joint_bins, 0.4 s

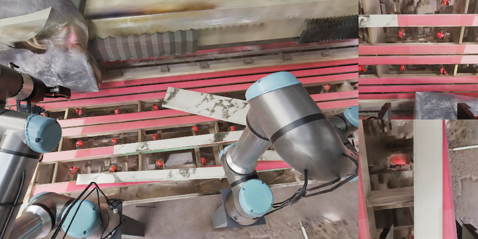R joints 10 -89 132 -133 -90 -163, 202 -669 67, 0 0 -100, -99 11 0, 88. L joints 72 -125 113 -103 -81 -15, 380 361 415, 46 1 -89, 1 100 2, 87. Camera -105 -40 1002, 50 -3 -86, -11 -99 -2

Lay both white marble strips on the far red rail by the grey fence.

128 128 128 128 128 129 255 126 128 129 127 128 124 255
